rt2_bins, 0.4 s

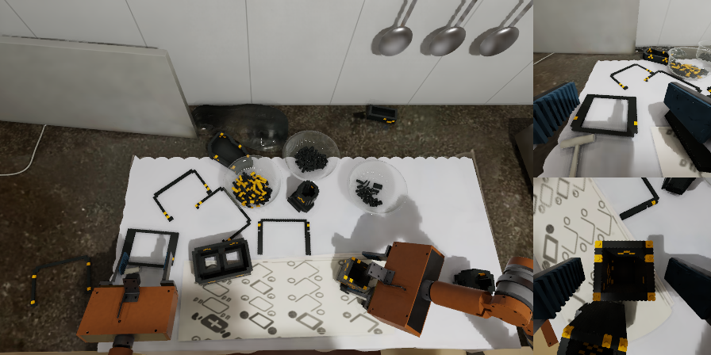R 436 -78 83, 25 44 -86, 88 -48 1, 82. L 466 403 113, 93 2 -38, 2 -100 -3, 88. Camera 376 146 798, 38 -1 -92, 0 -100 1

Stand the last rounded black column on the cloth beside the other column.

0 128 126 145 128 128 127 2 128 128 128 128 128 128 0
